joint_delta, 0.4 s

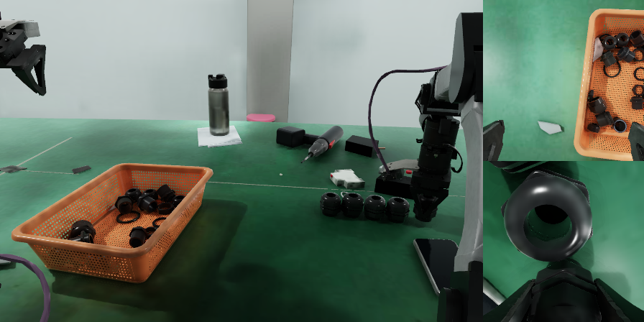R joints -13 129 101 -61 1 -80, 425 -409 42, 3 -2 -100, 92 -39 3, 40. L joints 13 75 91 -78 5 12, 277 358 305, 48 2 -88, 1 -100 -2, 90. Camera -269 -96 401, 93 11 -36, 12 -99 0

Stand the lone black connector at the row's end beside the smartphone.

R498518492504495498495
